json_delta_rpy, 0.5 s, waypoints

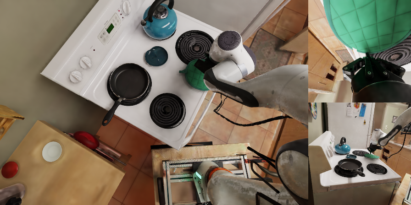R 603 -60 23, 27 -27 -93, 71 70 0, 0. Camera 225 300 749, 22 -2 -97, -6 -100 1

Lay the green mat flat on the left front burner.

{"arm": {"position": {"x": -16.0, "y": 17.2, "z": -3.6}, "rotation": {"roll": 0.1, "pitch": 0.3, "yaw": 0.0}}}
